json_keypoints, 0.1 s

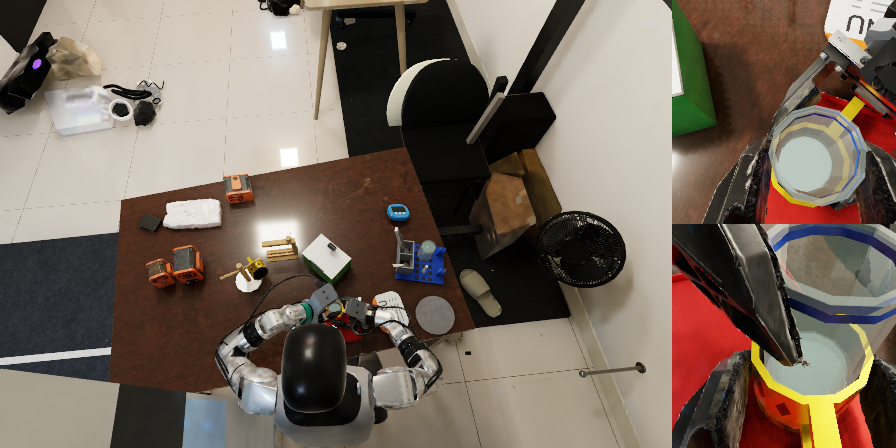R 236 -25 27, 26 91 -31, 96 -27 0, 54. L 238 -21 75, 31 -71 -63, -92 -40 0, 45. Camera -32 -31 1135, 46 0 -89, -3 -100 -1
{"right": {"points": [204.6, -135.1, 64.1, 200.5, -15.3, 26.9, 271.3, -35.5, 27.0]}, "left": {"points": [200.6, 64.3, 150.7, 207.9, -33.7, 74.6, 267.6, -7.9, 74.8]}}

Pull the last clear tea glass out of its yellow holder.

{"right": {"points": [203.6, -134.2, 64.7, 204.4, -15.9, 27.5, 264.8, -32.9, 27.6]}, "left": {"points": [200.6, 64.8, 161.3, 213.9, -30.5, 85.4, 259.9, -10.8, 85.3]}}
